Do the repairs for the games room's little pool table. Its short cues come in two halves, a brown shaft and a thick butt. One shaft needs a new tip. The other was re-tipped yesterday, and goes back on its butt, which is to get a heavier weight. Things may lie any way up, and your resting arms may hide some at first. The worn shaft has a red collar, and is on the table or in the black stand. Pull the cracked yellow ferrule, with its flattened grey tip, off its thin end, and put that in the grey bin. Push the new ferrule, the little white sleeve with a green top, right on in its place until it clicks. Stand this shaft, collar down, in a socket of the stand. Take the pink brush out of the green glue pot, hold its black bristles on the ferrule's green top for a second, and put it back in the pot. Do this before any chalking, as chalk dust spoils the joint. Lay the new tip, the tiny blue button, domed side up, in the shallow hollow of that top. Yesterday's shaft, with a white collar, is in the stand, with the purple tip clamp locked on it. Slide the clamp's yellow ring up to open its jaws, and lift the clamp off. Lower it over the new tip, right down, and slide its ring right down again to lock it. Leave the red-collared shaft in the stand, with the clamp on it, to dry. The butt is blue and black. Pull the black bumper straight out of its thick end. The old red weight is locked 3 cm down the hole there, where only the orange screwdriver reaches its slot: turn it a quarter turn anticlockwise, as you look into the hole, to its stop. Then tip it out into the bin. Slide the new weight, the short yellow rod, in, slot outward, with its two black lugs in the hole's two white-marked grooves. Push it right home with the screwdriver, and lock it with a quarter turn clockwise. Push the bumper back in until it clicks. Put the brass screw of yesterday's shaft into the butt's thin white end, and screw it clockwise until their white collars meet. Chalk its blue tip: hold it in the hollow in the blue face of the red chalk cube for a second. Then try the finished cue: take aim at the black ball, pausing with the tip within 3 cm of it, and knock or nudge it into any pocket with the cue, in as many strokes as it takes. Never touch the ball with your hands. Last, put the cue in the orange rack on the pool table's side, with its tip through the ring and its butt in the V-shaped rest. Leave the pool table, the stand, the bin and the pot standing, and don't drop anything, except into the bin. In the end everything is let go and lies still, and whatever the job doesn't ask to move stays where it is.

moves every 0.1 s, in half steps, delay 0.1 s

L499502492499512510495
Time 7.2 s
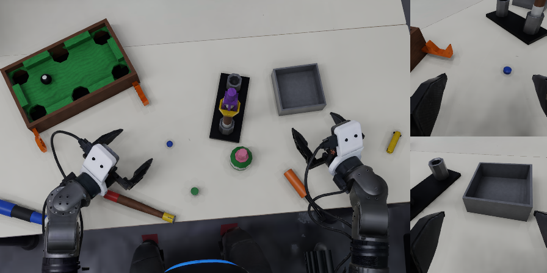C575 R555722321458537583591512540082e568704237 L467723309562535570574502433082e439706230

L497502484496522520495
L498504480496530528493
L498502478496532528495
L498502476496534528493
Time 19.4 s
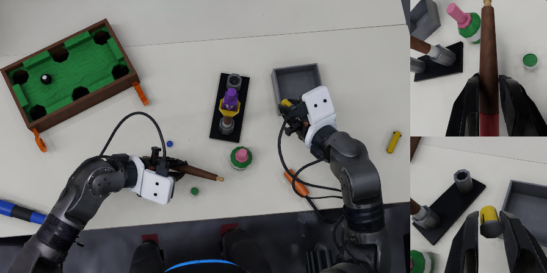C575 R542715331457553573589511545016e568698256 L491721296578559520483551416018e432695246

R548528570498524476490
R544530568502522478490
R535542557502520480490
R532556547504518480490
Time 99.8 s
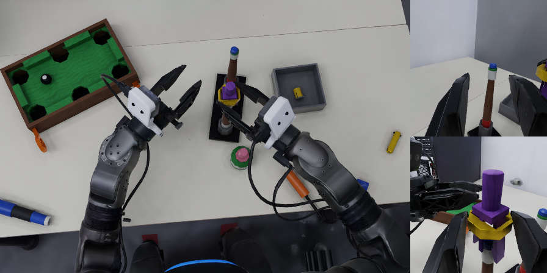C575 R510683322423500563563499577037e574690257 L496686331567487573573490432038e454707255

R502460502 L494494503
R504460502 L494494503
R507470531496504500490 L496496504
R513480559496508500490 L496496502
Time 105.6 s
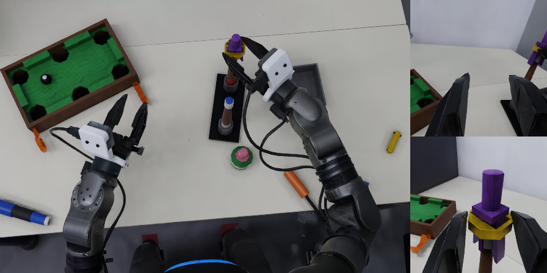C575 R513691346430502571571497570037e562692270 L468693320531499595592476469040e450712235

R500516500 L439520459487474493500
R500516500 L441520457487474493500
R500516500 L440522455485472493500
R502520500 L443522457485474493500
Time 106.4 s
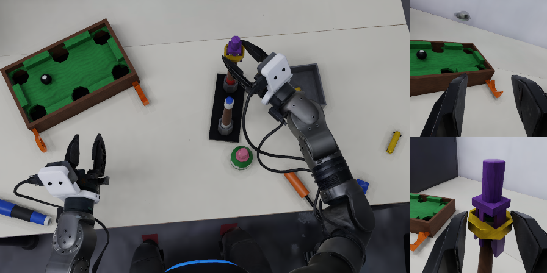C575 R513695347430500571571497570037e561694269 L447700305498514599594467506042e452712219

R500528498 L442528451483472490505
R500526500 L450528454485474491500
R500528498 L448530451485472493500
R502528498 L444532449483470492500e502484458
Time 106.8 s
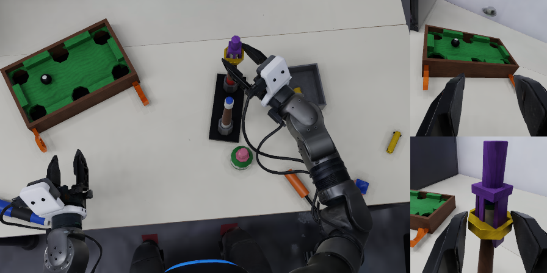C575 R513698347430501571571497570037e560695269 L437703297483522596590464524047e453710214

R500526498 L454530456485474493500e495482463
R500518498 L454530456485474491500
R500514498 L446534451483468490500
R498512498 L453532458485474493500
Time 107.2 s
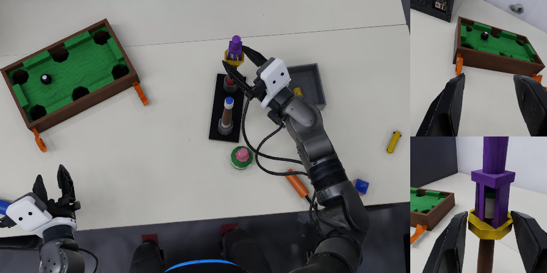C575 R514700347430501572571497570037e559695269 L429707290468530590583464542047e454709209

R498510498 L454538456481470492500
R498510498 L448546449479466490500
R498508498 L443554445475460488500
R500506498 L442556447473458488500
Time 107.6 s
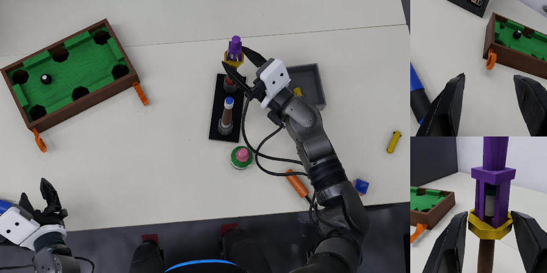C575 R514700347430501571571497570037e559696269 L420712283453540579572466560047e455709209

R500506498 L448556453473458488500e496502506
R500506500 L455556458475460488500e495504510
R500506500 L471542469483472490500
R502506500 L476540478485474491500
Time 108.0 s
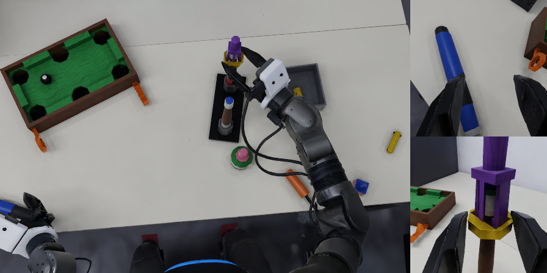C575 R513700347430501571571497570037e559696269 L412719278440551561555470578047e455710211

R502506500 L478540480483474492500
R500504500 L479542482483474492500
R502504500 L486534481484482495500
R502504500 L489530485486486495500
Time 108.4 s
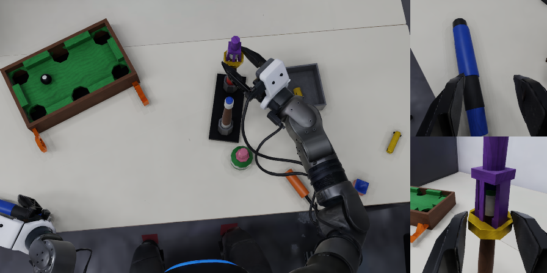C575 R513700347430501571571497570037e559696269 L409723277434557550543473586047e455711216

L491528487486486497500
L491528489486486497500
L491530489486486497500
L491528489488486495500
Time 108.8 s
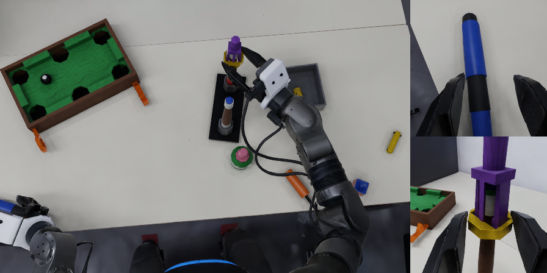C575 R513700347430501571571497570037e559696269 L408726277432560542536477590047e455712219

L491530489488484495500
L495524490490490497500
L497518490492494499500
L499512488494498499500
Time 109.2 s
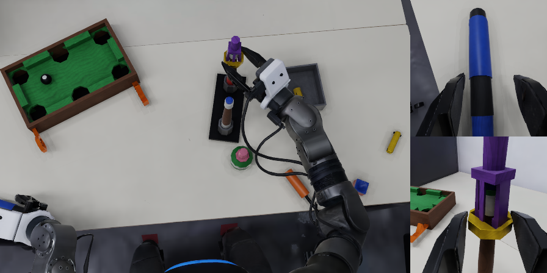C575 R513700347430501571571497570037e559696269 L407728277430562536530479593047e455713222

L501510490
L501510492
L501510492
L501510492
L501506494
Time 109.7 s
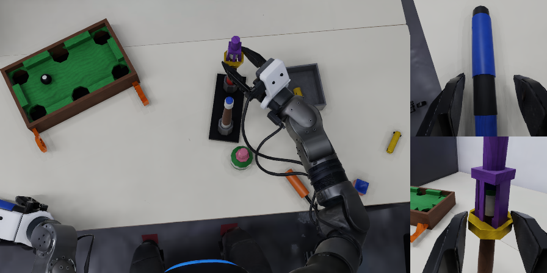C575 R513700347430501571571497570037e559696269 L407729276430563535529480594047e456713221

hold
hold
hold
L492508503
L485516509500500498500
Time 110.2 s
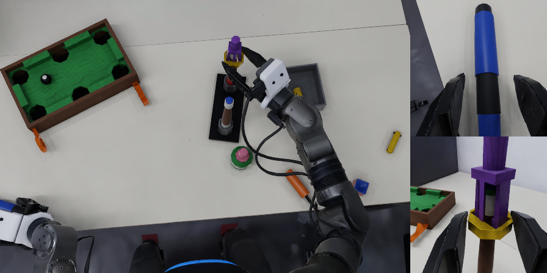C575 R513700347430501571571497570037e559695269 L407730276431563535529481594047e455713221

L479522510
L475520512502498498500
L473520510
L473520510502496498500
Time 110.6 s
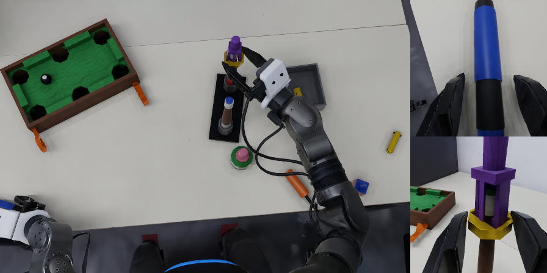C575 R513700347430501571571497570037e559695269 L403734278432564535529480594047e454713222

L481512506502498500460
L490504503502498500460
L498502500500500500468
L500500500500500500473
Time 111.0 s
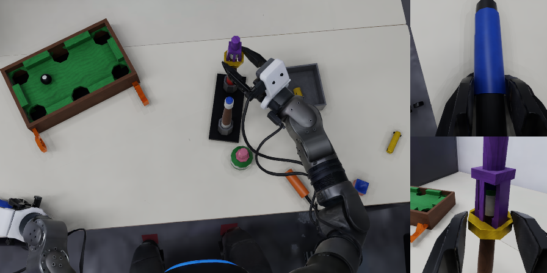C575 R513700347430501571571497570037e559695269 L401736279431564535528479594028e453713224

L500500500500500500473
L500500500498500500473
R500502500500500500519 L500480500
R500502500500500500519 L500460500
R498498500500500500517 L500444502502504502490
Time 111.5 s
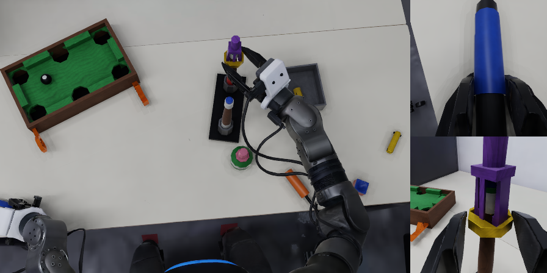C575 R515706346431508572572500570053e559696269 L401734278432565532527482595028e453713224

R492464501512498505500 L499436506505508506490
R507464485512498505500 L505446508507522513490
R531474467510500503500 L511454511509534517490
R544480456508496501500 L517460513510540521490
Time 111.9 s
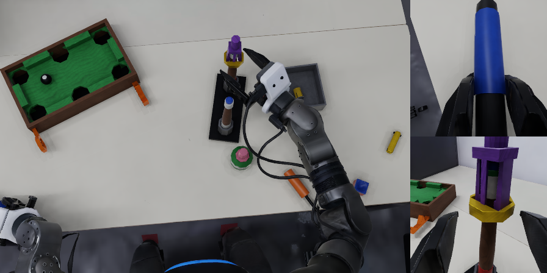C575 R517704343430505571571498570056e562696266 L402727278432561540538482591028e450711221

R540476455510490499500 L522460520512542521490
R533466461517478493500 L528460521512544523490
R531464463521470488500 L530460521514542525490
R525464464523466484500 L534462519514542525490
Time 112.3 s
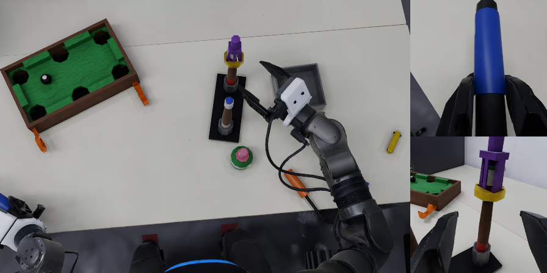C575 R523700336422504563562489578056e568694261 L406722280439552560562483577028e449708212

R523470464526468482500 L538462519514542525490
R513470461528468482495 L542464520512542525490
R509470461530470482495 L546462522512542525490
R504470458532470481500 L550464520512542525490
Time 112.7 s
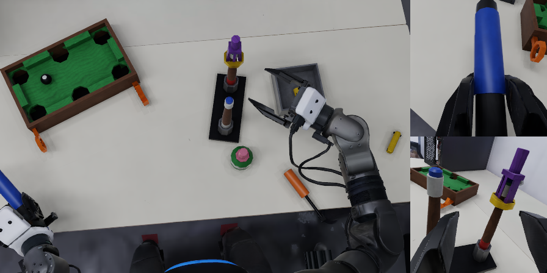C575 R525696328411505546543471586052e571691261 L414719282451541577581488558028e450704204

R498472458534472481500 L555468519512542525490
R490474457534472481500 L557470519514542525490
R485474459536474481500 L559470519514544525490
R478476458536474481500 L563470519512544525490
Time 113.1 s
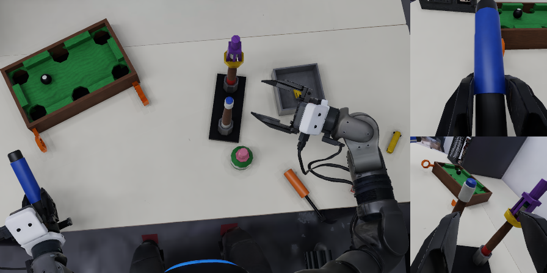C575 R523692321405508531523451584051e572689261 L424716285468531589594497535028e450701200

R474478458538476481500 L563474517512542525490
R469480459538478481495 L565478516510542525490
R467482461540480479495 L565480516510542525490
R463486465540482479500 L567482516510542525490
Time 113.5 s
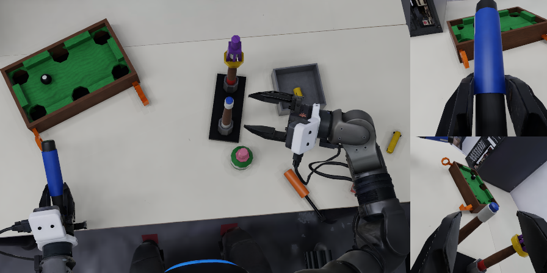C575 R518690313403515519504432573047e572688261 L435713288488524596599509510028e449699198

R461488465540482479500 L567484514510540523490
R459492468540484479500 L567484512510540523490
R458496470540486477500 L567484512510542523490
R456502474540488475500 L567482514510542521490
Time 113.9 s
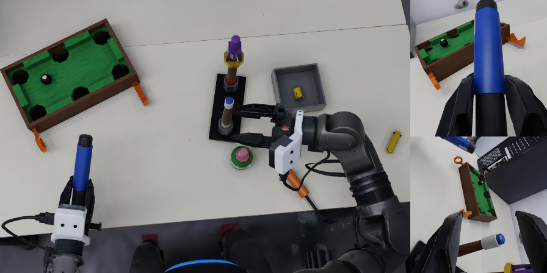C575 R510688307404523514488417554047e573687262 L447711290510519598596522485028e446698199

R456506476538488475500 L567484514510542521490
R455510482538490475500 L567484512510542521490
R455512484536490475500 L563486509510540521490
R469510491523494484500 L542490506507526515490
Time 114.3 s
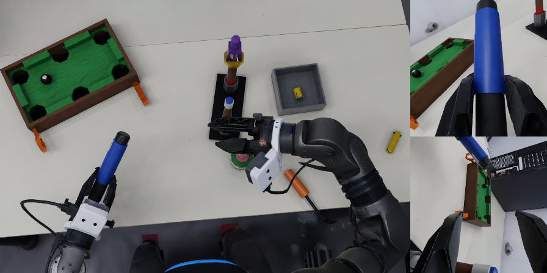C575 R502690303407535513470410532047e572687264 L459709293533517593586536463028e442698203

R472510494519496486500 L536490505505522512490
R474512496519496486500 L534490507505524512490
R472510496521494486500 L536488507507526513490
R482508498513498491500 L522492504505516506490
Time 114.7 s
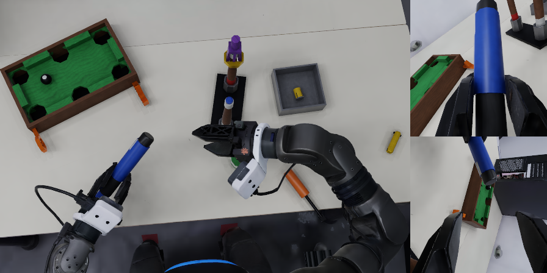C575 R497692302411542515460410518047e570687266 L465708294545518587576543452028e439698207

R484508499511498493500 L518492502505512506490
R484508501511498493500 L518490504505512506490
R482506500511498493500 L518488504505514506490
R484506501511498493500 L516488503503514506490
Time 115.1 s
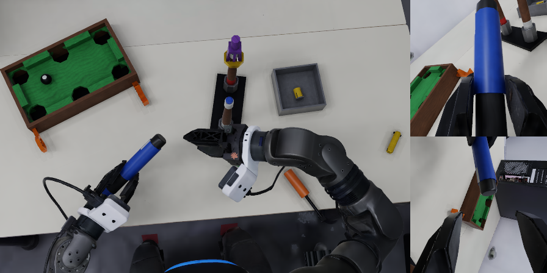C575 R495693302413546516456411511047e568687267 L468708294551519584570547447028e437698210

R484508501511498491500 L516490503503512506490
R486508501511498491500 L516490505505512506490
R490506501506500495500 L512492503504508504490
R494504499 L506492503504506502490
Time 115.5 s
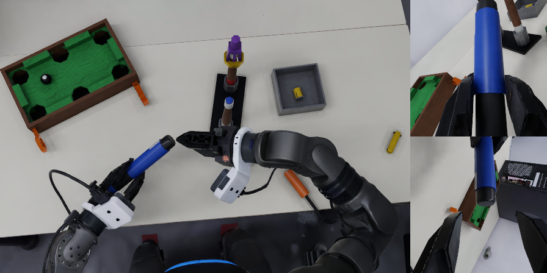C575 R492695301415549518451413505047e567687269 L471707295556520580564550442028e435698212

L502492500
L500492502
L498492502
L498492502
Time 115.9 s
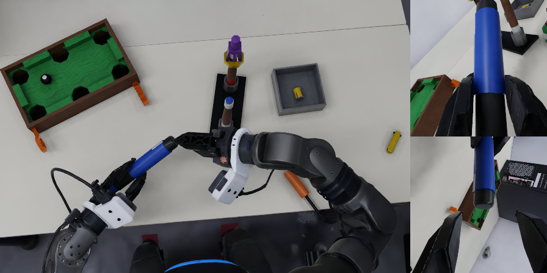C575 R492695301415549518451413504047e567687269 L471708295557520580564550441028e435698212

L498490502
L498490502
L500492502
L500494500
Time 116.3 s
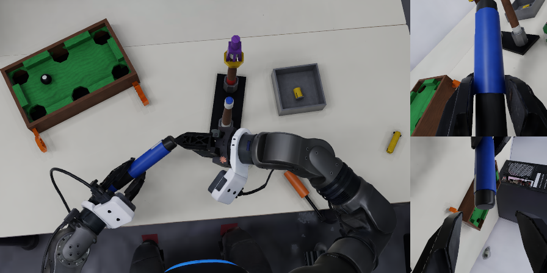C575 R492695301415549518451413504047e567687269 L471707295557520580564551442028e435698212

L502496500
hold
hold
hold
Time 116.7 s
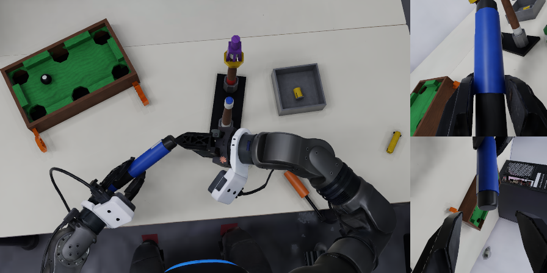C575 R492695301415549518451413505047e566688269 L471706295557519580564551442028e435698213

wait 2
R489504507
R477510512500502504500
R473516514
R475518512
R477516510
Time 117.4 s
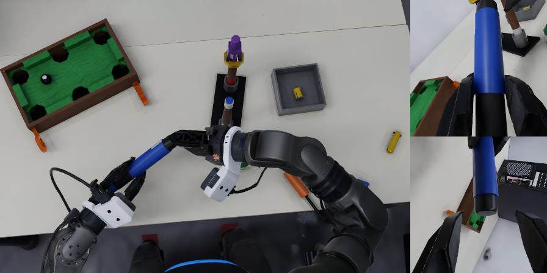C575 R488697303414547519453412506047e563690270 L471706295557519580564551442028e435698213

R475514508
R486510505502500498460
R494504503502500498460
R498500502502500498468
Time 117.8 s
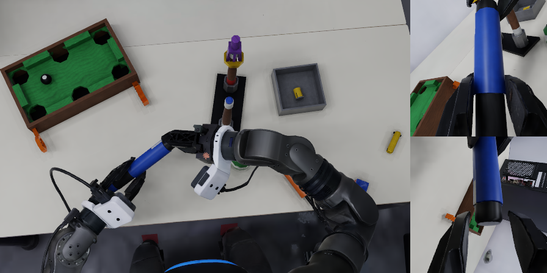C575 R485699304414548519453412507024e561691272 L471706295557519580564551442028e435698213

R498500502502500498476
R498500500502500498477
R498500500502500498477
R509494507
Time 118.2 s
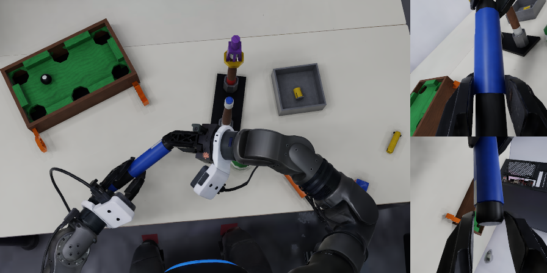C575 R485699304414548519452412507024e561690272 L471707295557519580564551442028e435698213

R519488514
R529484519
R534482523
R534482523
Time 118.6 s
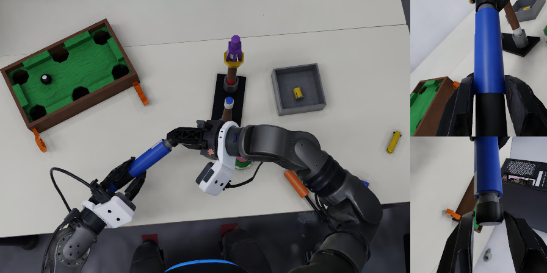C575 R489697307415549519451413506024e563688272 L471706295557519580564551442028e435698213

R531480519
R542492504507502489490
R555504489512506475490
R566512478517506465490
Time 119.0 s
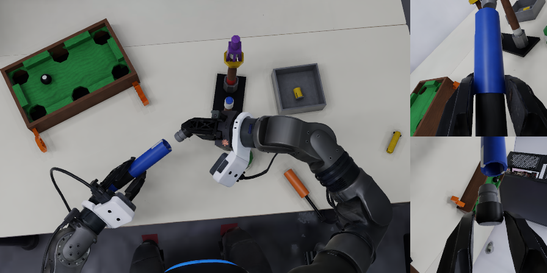C575 R496697308419555523445417505024e567685270 L471706295557519580564551442028e435698213

R570514480517506463490
R577516487519508464490
R579518491519508466490
R557512495514506475490
